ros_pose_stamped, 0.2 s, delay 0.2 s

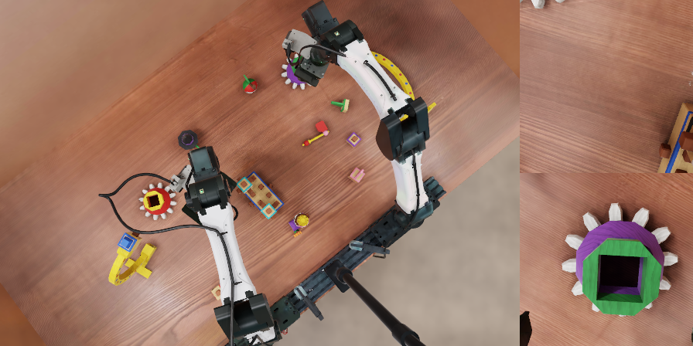R 494 -286 109, 21 13 -97, 45 -89 -2, 86. L 364 146 165, 9 16 -98, 26 -96 -13, 85. Camera 253 65 1273, 7 -6 -100, -61 -79 0
right_pose: {position: {x: 0.4940, y: -0.2864, z: 0.1089}, orientation: {x: -0.966, y: -0.228, z: -0.116, w: 0.040}}
right_gripper: {position: 0.0858}
left_pose: {position: {x: 0.3645, y: 0.1461, z: 0.1652}, orientation: {x: -0.987, y: -0.126, z: -0.057, w: 0.075}}
left_gripper: {position: 0.0853}

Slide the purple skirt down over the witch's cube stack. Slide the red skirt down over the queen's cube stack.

right_pose: {position: {x: 0.4981, y: -0.2882, z: 0.1111}, orientation: {x: -0.966, y: -0.223, z: -0.124, w: 0.033}}
right_gripper: {position: 0.0864}
left_pose: {position: {x: 0.4340, y: 0.2256, z: 0.1462}, orientation: {x: -0.888, y: -0.444, z: -0.096, w: 0.065}}
left_gripper: {position: 0.0860}
